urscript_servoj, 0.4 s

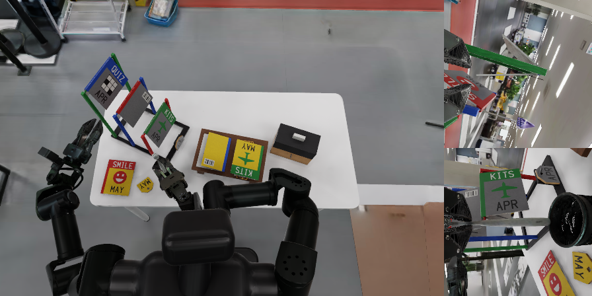R joints -61 -20 89 -120 101 -17 66, 403 179 249, 73 53 -43, -59 81 -1, 6. L joints 2 30 24 -91 48 14 -41, 547 426 277, 92 -39 9, -40 -86 31, 24. Camera 35 -48 1315, 37 -1 -93, 2 -100 2
servoj([-1.0689, -0.3570, 1.5613, -2.1000, 1.7654, -0.2887, 1.1564]) # right
rq_move(240) # right
servoj([0.0361, 0.5258, 0.4253, -1.5869, 0.8328, 0.2400, -0.7239]) # left
rq_move(190) # left

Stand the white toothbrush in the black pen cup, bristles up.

servoj([-0.9887, -0.3552, 1.6362, -1.9929, 1.8915, -0.2126, 1.0742]) # right
rq_move(255) # right
rq_move(191) # left
